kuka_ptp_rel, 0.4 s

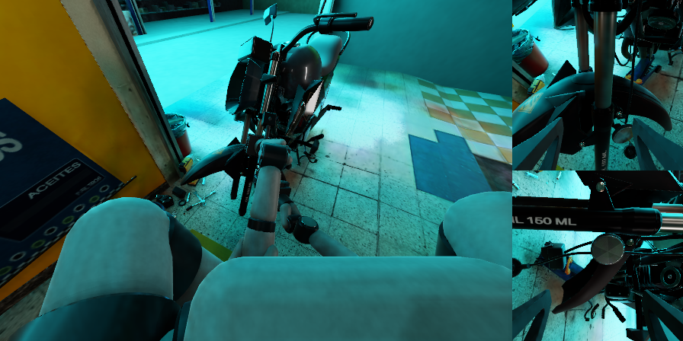R joints 11 25 -38 -106 -62 18 -2, 509 2 580, 87 37 -33, 42 -18 89, 78. L joints 13 -16 -30 -124 -38 66 5, 588 50 756, 86 12 -49, 0 -97 -24, 61. Torso joints 440. Base. Camera 67 62 1160, 69 0 -73, 0 -100 0

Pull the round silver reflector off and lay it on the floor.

R: GRIP(77.9)
L: GRIP(62.2)
SET_base({forward 11.2, left -5.8, turn_left 0.56})
